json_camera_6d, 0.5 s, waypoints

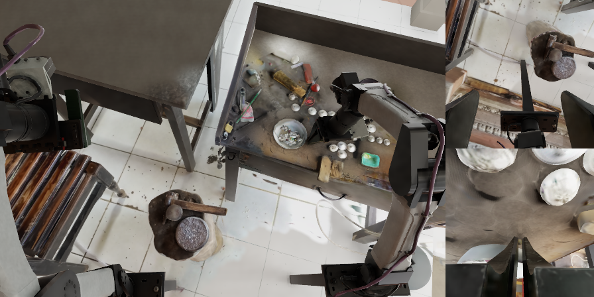R 278 -23 912, -14 42 90, 10 91 -40, 4. L -309 -16 569, -3 -10 99, 100 -7 2, 87. Camera 839, 0 -40 -91
{"right": {"position": [0.278, -0.023, 0.912], "rotation": [0.985, -0.037, 0.168, 0.103, 0.908, -0.405], "gripper": 0.004}, "left": {"position": [-0.309, -0.016, 0.569], "rotation": [-0.066, -0.993, -0.101, 0.998, -0.068, 0.019], "gripper": 0.087}}

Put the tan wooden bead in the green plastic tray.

{"right": {"position": [0.356, -0.030, 0.832], "rotation": [0.899, -0.421, 0.125, 0.437, 0.885, -0.159], "gripper": 0.001}, "left": {"position": [-0.309, -0.016, 0.569], "rotation": [-0.066, -0.993, -0.101, 0.998, -0.068, 0.019], "gripper": 0.087}}
